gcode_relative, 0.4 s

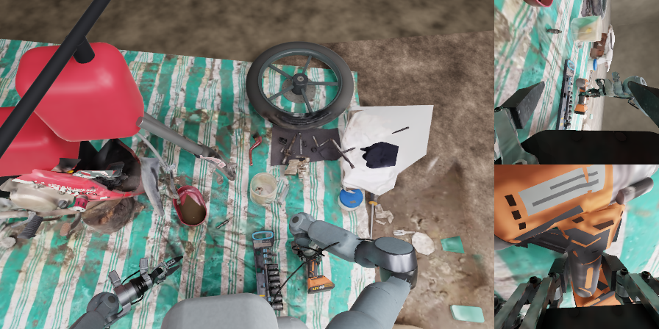R 306 -302 27, -29 -21 -93, -14 -96 26, 39. L 333 203 174, 50 -80 -32, 12 -30 95, 101. Camera 58 -44 1485, 44 -2 -90, -8 -100 -2

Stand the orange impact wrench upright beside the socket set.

T1 G91 G1 X0.6 Y0.1 Z9.8 A0.1 B0.2 C0.3 S0.0
